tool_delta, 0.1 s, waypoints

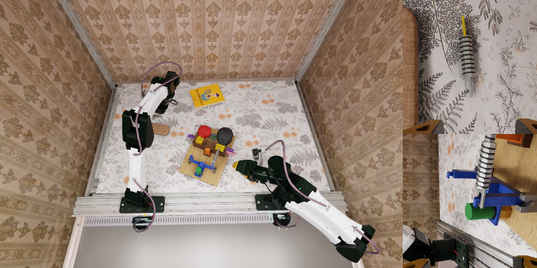R 129 804 288, -84 38 39, 42 91 3, 47. L -245 835 639, -45 86 25, 21 -17 96, 39. Camera 958, -2 87 49, 100 3 0

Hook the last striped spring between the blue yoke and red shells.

R500499500500499500501 L496497527504504503501
